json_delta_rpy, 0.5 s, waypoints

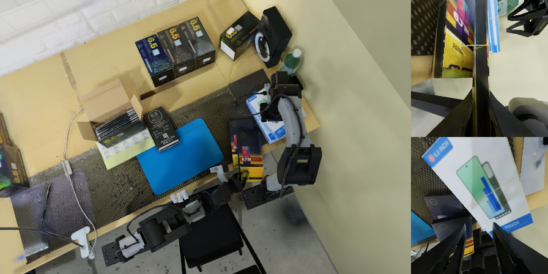R 267 -401 119, 0 0 -100, -30 -95 0, 47. L 102 -236 46, 32 -90 -30, -9 -34 94, 17. Camera 40 -47 1139, 23 -8 -97, -36 -93 -1

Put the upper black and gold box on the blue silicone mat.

{"right": {"position": {"x": 15.8, "y": -11.3, "z": 6.7}, "rotation": {"roll": -1.2, "pitch": -3.1, "yaw": 0.1}}, "left": {"position": {"x": 0.2, "y": 2.9, "z": 32.9}, "rotation": {"roll": -1.1, "pitch": -0.5, "yaw": -0.1}, "grip": 0.13}}
